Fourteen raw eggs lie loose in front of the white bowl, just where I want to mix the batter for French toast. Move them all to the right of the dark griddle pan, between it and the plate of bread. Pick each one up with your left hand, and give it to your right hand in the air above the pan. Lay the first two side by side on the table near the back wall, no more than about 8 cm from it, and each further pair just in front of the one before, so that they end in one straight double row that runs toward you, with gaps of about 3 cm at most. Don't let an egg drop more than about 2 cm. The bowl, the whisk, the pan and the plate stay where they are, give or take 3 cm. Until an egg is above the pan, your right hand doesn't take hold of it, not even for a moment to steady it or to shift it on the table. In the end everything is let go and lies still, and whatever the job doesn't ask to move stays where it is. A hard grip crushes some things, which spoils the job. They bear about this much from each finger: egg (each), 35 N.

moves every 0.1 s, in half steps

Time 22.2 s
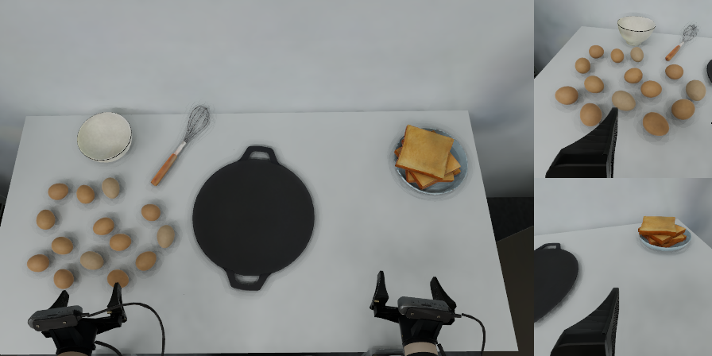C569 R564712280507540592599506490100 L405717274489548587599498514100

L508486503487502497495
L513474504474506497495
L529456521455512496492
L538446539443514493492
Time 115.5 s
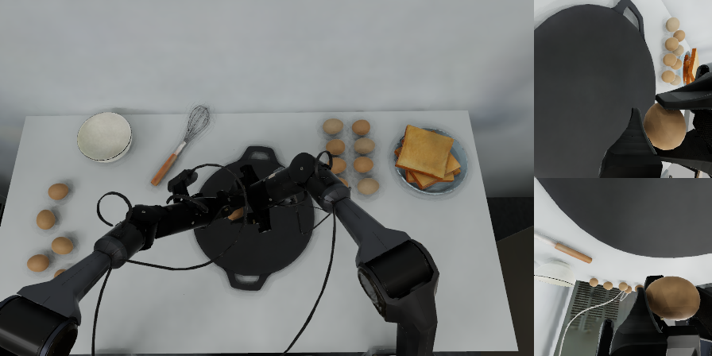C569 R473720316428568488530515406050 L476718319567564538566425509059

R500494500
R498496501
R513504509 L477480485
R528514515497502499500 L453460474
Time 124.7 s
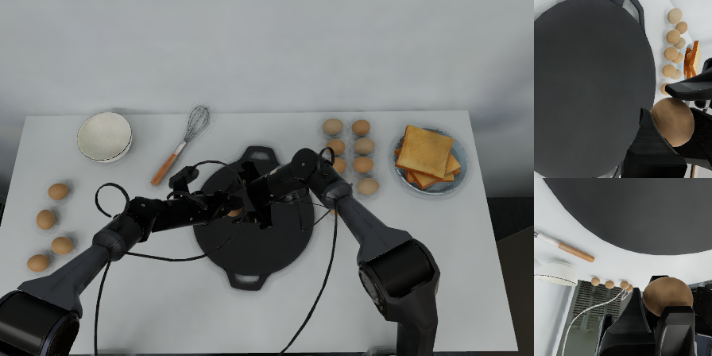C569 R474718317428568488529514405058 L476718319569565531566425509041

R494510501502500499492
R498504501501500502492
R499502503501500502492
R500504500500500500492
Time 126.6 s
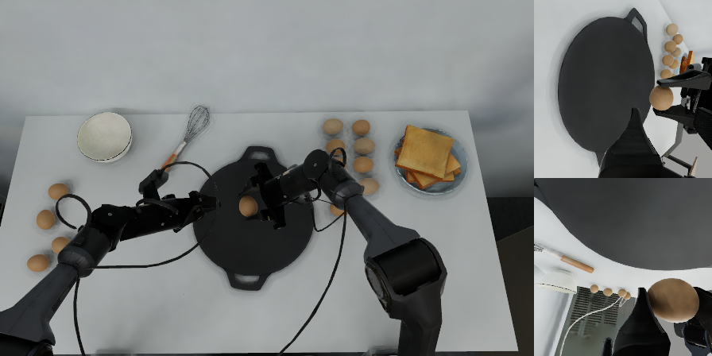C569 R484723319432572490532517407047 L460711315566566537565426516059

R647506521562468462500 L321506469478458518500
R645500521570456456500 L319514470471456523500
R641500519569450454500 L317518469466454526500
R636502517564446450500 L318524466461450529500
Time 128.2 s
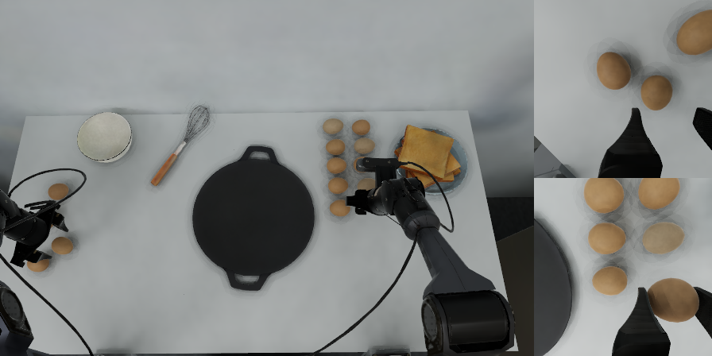C569 R554730323499597522600501498047 L374731301504600497538501592059

R504502509505496497500 L488504508
R504502509 L488504508
R504502507 L488504508
R503502505 L488502508
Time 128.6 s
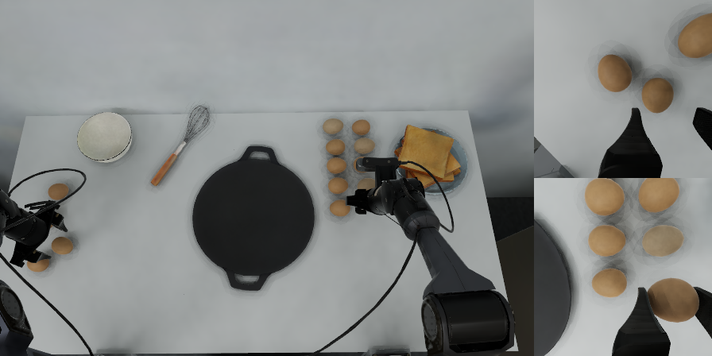C569 R554731324500597524600501500047 L373731301503600497538502593059

R502502504 L493502508
L496500504
hold
hold
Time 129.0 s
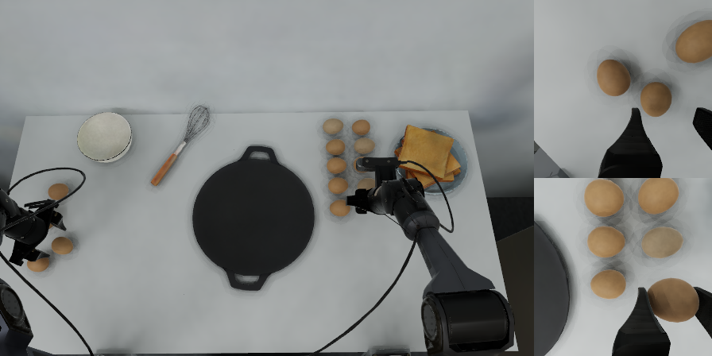C569 R554731324500597525600500500047 L372732301502600498538502593059

hold
R502520499487500500500 L503518501
R502542499475500499500 L503538501
R502556499476500501500 L504554498
R502558499483502502500 L505562493
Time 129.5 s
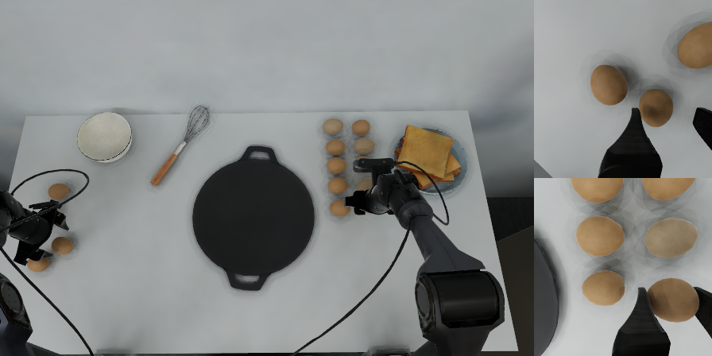C569 R554738324501599514600499502047 L372737302501600499538501593059

R500548500492502502500 L505554493499500498495
R497536504 L505544493499500498495
R496520504501502502514 L505526493499500498492
R496508502501502502509 L505514493499500498492
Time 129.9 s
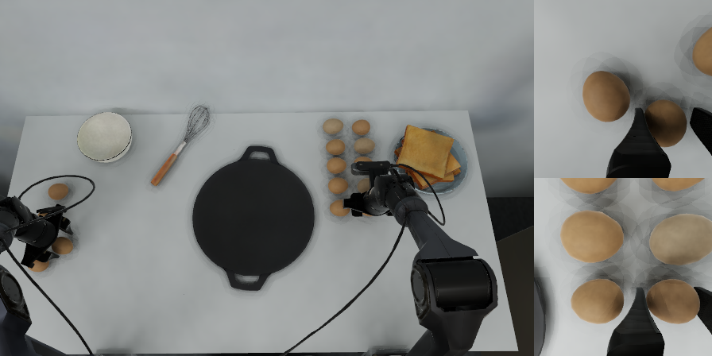C569 R555743324501599513600499502055 L372743302501600499538501593051

R496508497 L507508492497500499492
R497504495 L507506492497500499492
R496502497 L507506492496500497492
R496502497 L506506490496500497492
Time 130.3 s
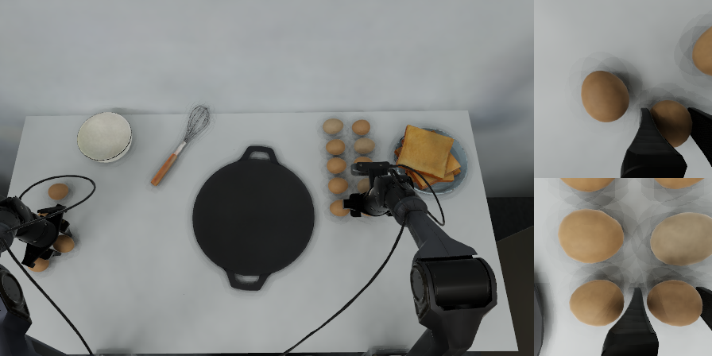C569 R555744324501599513600499502056 L372743303500600499537501593041

R498502496 L507504492497500499492
L505504493499500498495
L505504493499500498495
R499468498 L505470493499500498506
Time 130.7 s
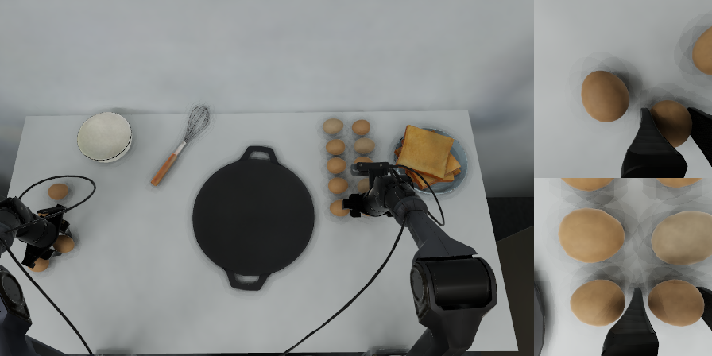C569 R554744324501599512600499501056 L372743302500600499537501593040

R499434498 L505438493
R464394500511512513500 L549410504514514497500
R428366503521522523500 L593392521531528496500
R391374501516542541500 L640408535544542485500
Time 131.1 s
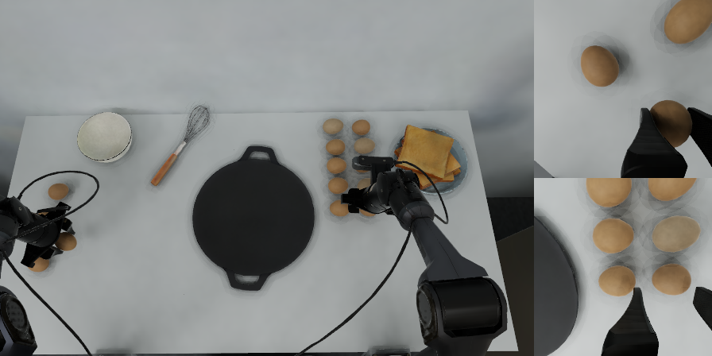C569 R549730323495599516600506494056 L381731302502600507546493589040

R370390500506556553500 L668432537545548473500
R368410495489564559500 L681452539545550464500
R369422492479564562500 L682458546548548462500
R372430490470562560500 L682462547548548462500
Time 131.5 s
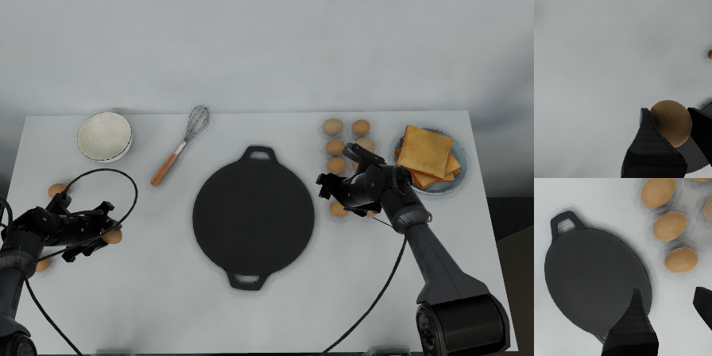C569 R528718323471594517585534459056 L411725306527594523564465569040

R372436490463560561500 L681462548548546462500
R372444490454556556506 L681464548545544464500
R369454489447550555506 L681464548544544467500
R363464486438544551505 L680468547539540471500
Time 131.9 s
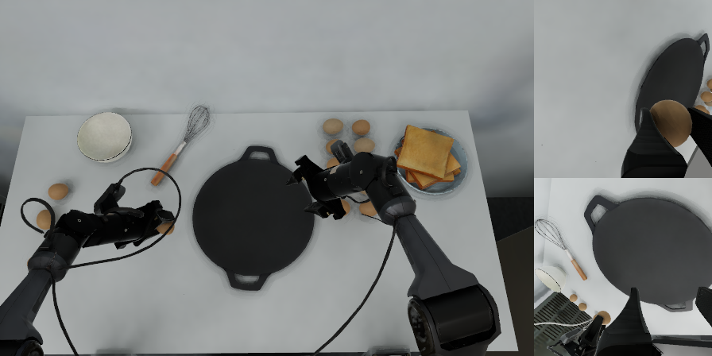C569 R508710322447584509554541427062 L441722311552580531569440540040

R357468482433538549500 L681472544537538475500
R363484481435530539500 L665472543534532479500
R374498480438522533500 L648468547531528482500
R404512483457514521500 L614468541527520487500
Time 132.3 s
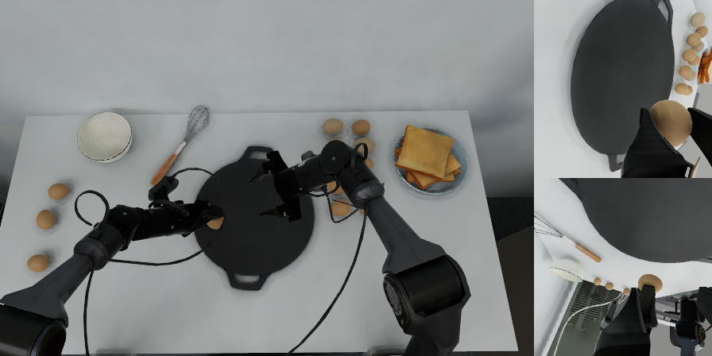C569 R487710320431572493532521408063 L467722315565570529568429518040

R430520486472506512500 L589468536520516490500
R461510493487502506500 L552472528514508493500
R479498499 L528474524511502495500
R491490504 L511476521509500496500
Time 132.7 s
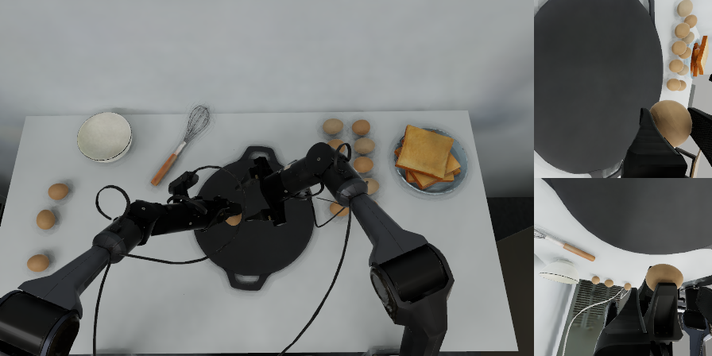C569 R481714318429569487530513405063 L475721316568567528567427511040

R493488504 L508476521509500496500
R493490504 L507476519507500496500
R493490504 L507474519507498496500
R495492503 L505480515504498496500
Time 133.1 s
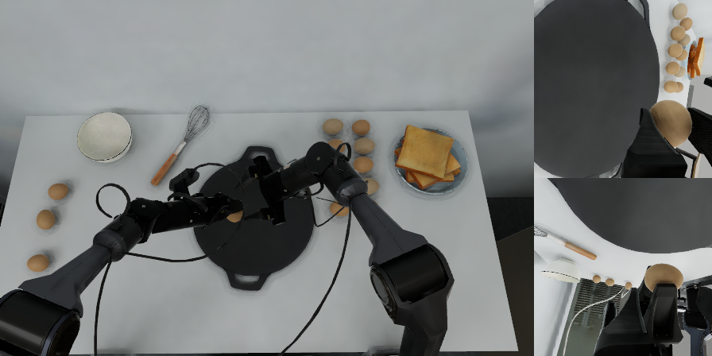C569 R480713318428568488529514405063 L476720318569566530567426509040

R496494502 L504486507
L502492504
L501494502
L500496500
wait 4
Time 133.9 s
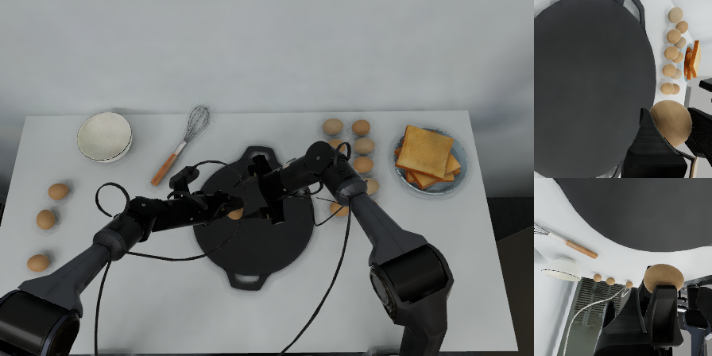C569 R480712318428568488529514405063 L476719319569565531566425509040

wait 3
R493510495
R485522492
R477532489
R476540487
R477540489499500498495
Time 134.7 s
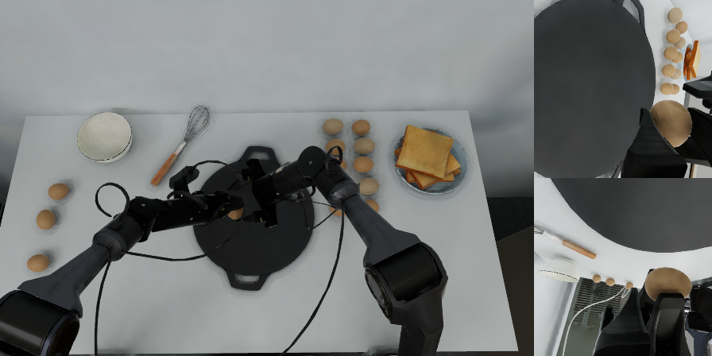C569 R476715317427568488529515405062 L476718319569565531566425509040

R480534492499500498495
R488524495499500498492
R496518497499500498492
R501512497501500497492
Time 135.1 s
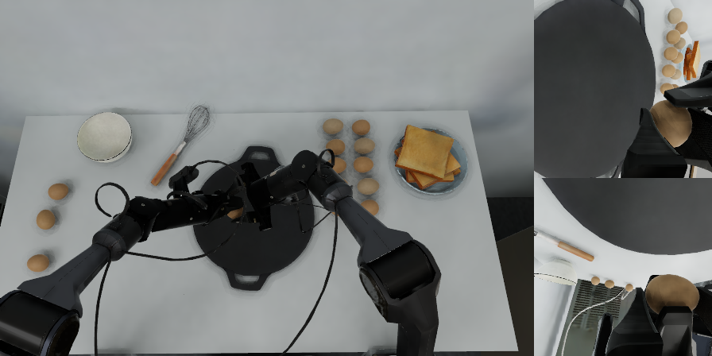C569 R474718316428568488529514405052 L476718319569565531566425509040

R504510498501500497492
R504510498501500497492
R504510500499500498492
R504510498500500500495
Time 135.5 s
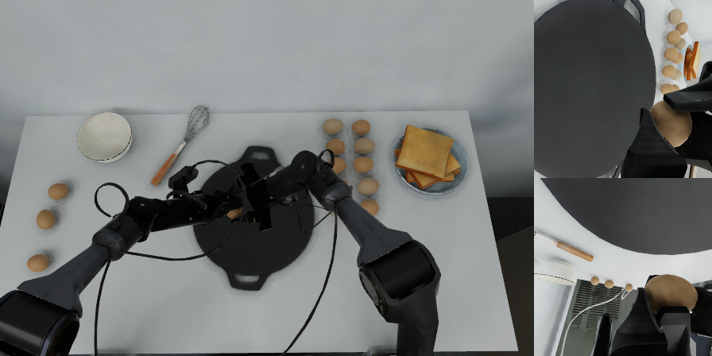C569 R473718316428568488529514405049 L476719319569565531566425510040

R504508498500500500495
R504508500502500499506 L502498499500502500519
R504506500 L501496502503502501519
R503502501 L502496504503500501512
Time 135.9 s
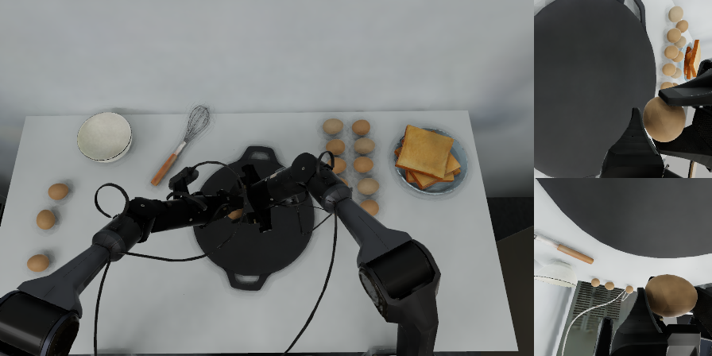C569 R474720316428568489529515405049 L476719318570565530566425510058

L500498504
R500496500 L498500505
R500496500 L496500506
R514504506 L475480495
R529514513497500499500 L452460484
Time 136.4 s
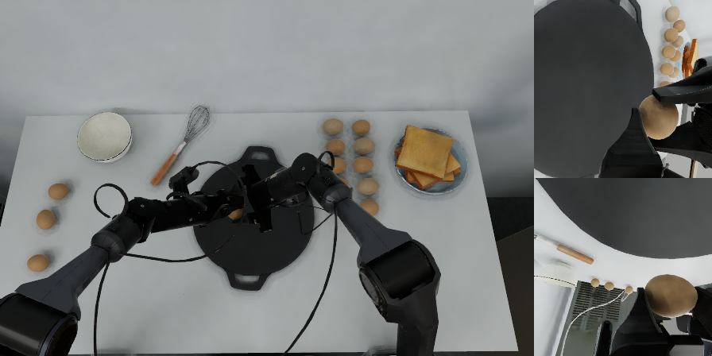C569 R475720317428568489529515405049 L475716318570564531566425507058

R563520509510494488500 L401462480502488504500
R590522502521488479500 L358478479500478509500
R602516494537476470500 L331498484498476519500
R602502494547468468500 L324508487497480526500
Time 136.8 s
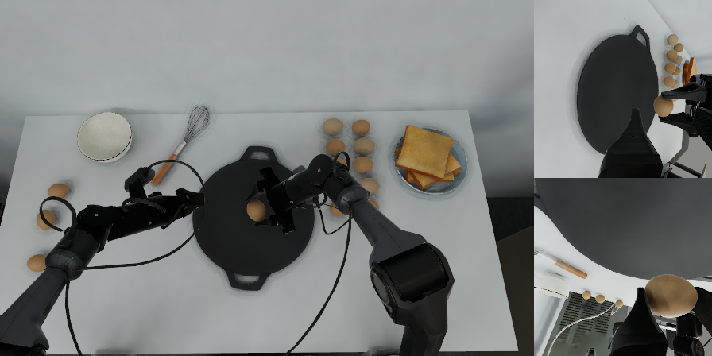C569 R488724316437577491539521410049 L453710318562567541569429512058

R595496497552462465500 L322514488494486532500
R590496497551460463500 L322518488491490536500
R588498496550458462500 L320522489487494540500
R585498496548456462500 L320518494484496544500
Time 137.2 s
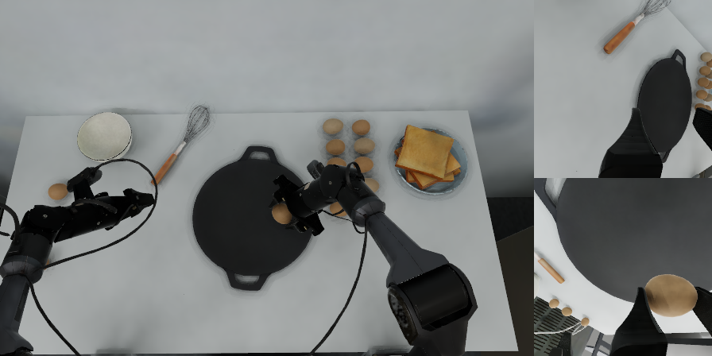C569 R501724315453588498560531426049 L427711317547577543579442518058

R583498496546452462500 L318522495479500547500
R581496497543450461500 L318530493471500546500
R583496496542448459500 L317538491466502544500
R585498496539448458500 L318542490462502544500
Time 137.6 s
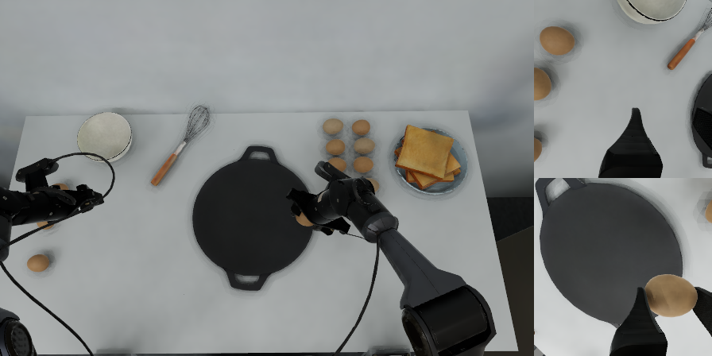C569 R516725313474596509586527457049 L394714319522592532593470522058

R588498496537448457500 L321548491458500541500
R589500496534446456500 L326554491456498538500
R591506495528448457500 L350564490459498530500
R591512495521450458500 L374572489462498521500
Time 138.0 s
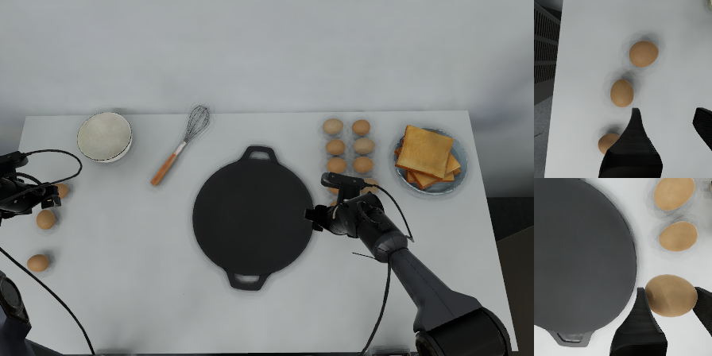C569 R529726310491598518598512484049 L369720319504599515597492524058

R564524499514466470500 L423574489470500513500
R536532504509478482500 L459570489480500505500
R513522509507490492500 L484548490489498501500
R503512510505494497500 L491526496
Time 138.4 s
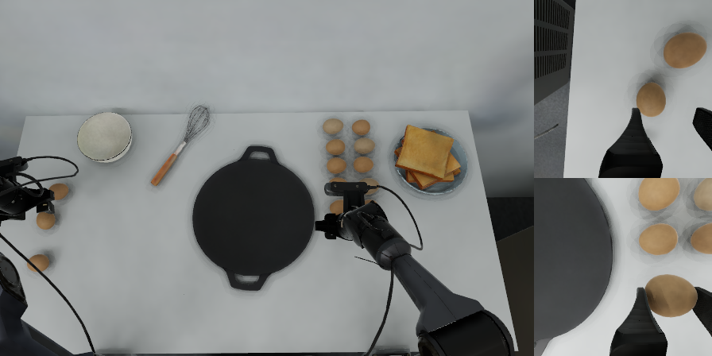C569 R537730310501598522600499500049 L361730318500600501597499523058

R501504506 L492514497
R500502504 L492510497
R500502504 L492510497
R500502504 L495510498
